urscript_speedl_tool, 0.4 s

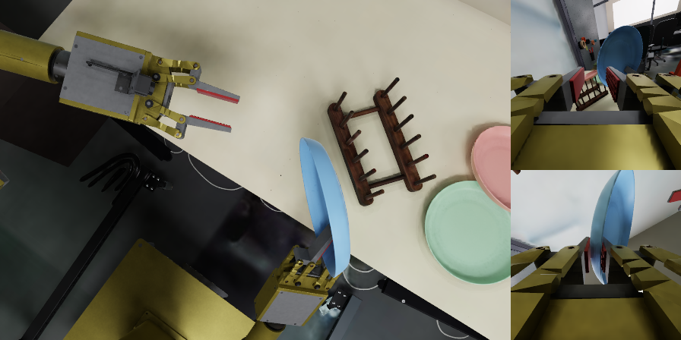R 116 552 11, 37 -67 64, -92 -35 17, 12. L -41 459 175, 96 14 -23, -26 22 -94, 32. Camera 717, 0 98 20, 100 0 0

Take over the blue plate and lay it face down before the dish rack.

speedl(in_tool([-0.042, -0.007, 0.009, -0.43, -0.13, -1.14]), a=5) # right
rq_move(255) # right
speedl(in_tool([-0.005, -0.018, -0.078, 0.00, 0.00, 0.00]), a=5) # left
rq_move(152) # left
